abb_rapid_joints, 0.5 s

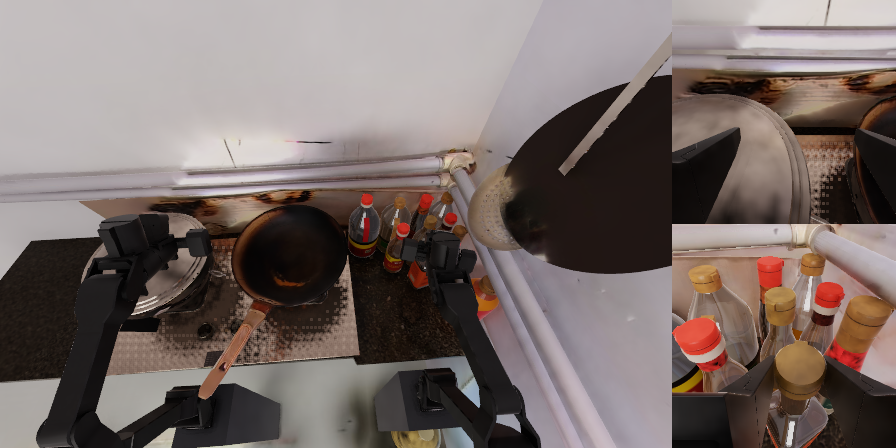R joints 0 61 48 -15 16 7, 350 -362 245, 84 -29 -45, -32 -95 2, 30. L joints -1 68 81 -42 -1 0, 357 307 358, 87 0 -49, 0 -100 0, 86. Camera -60 -62 885, 62 -3 -79, -6 -100 -2
T_ROB_R: MoveAbsJ [-0.4,61.2,48.5,-15.4,16.3,7.4], vmax, fine, tool0;
T_ROB_R: g_MoveTo 29.6;
T_ROB_L: MoveAbsJ [-0.7,68.1,80.6,-41.8,-0.7,-0.2], vmax, fine, tool0;
T_ROB_L: g_MoveTo 86.0;

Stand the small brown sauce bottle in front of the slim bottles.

T_ROB_R: MoveAbsJ [-0.5,61.8,47.1,-13.3,16.5,7.4], vmax, fine, tool0;
T_ROB_R: g_MoveTo 0.0;
